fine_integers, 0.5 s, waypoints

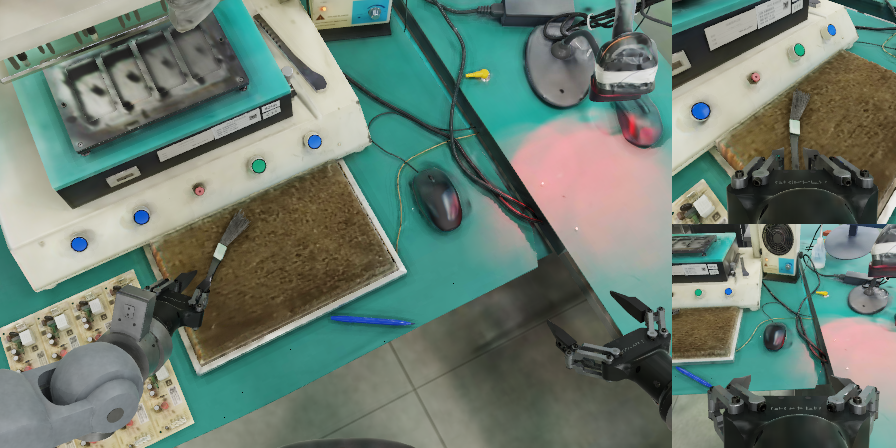R 292 -309 183, 73 32 -61, 38 -92 -3, 95. L 386 212 60, 65 -24 -72, -35 -94 -1, 23. Camera 88 16 1037, 36 -1 -93, -3 -100 0
29211,-30865,18349,-26046,-4945,-12732,9487,38568,21205,6044,27602,-5002,11112,2304

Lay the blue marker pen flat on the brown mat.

29914,-25533,15356,-24867,-7956,-11714,7764,36326,26467,11089,27582,-4987,11172,2277
